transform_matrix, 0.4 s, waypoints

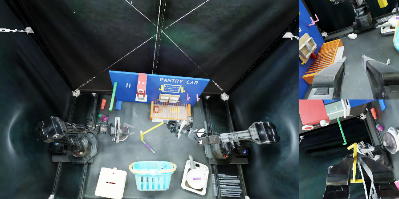R 103 -64 286, 56 80 -20, -28 -4 -96, 4. L 82 123 183, 1 -100 -5, -96 1 -27, 25. Camera -231 66 1244, 45 -4 -89, 1 -100 5
right matrix: 0.779 -0.276 0.563 0.103 -0.594 -0.041 0.803 -0.064 -0.198 -0.960 -0.196 0.286; gripper: 0.004
left matrix: -0.273 -0.962 0.006 0.082 -0.051 0.008 -0.999 0.123 0.961 -0.273 -0.052 0.183; gripper: 0.025

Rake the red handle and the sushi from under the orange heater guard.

right matrix: 0.667 -0.440 0.601 0.107 -0.651 0.046 0.758 -0.076 -0.361 -0.897 -0.256 0.272; gripper: 0.000
left matrix: -0.273 -0.962 0.005 0.082 -0.051 0.009 -0.999 0.123 0.961 -0.273 -0.052 0.183; gripper: 0.026
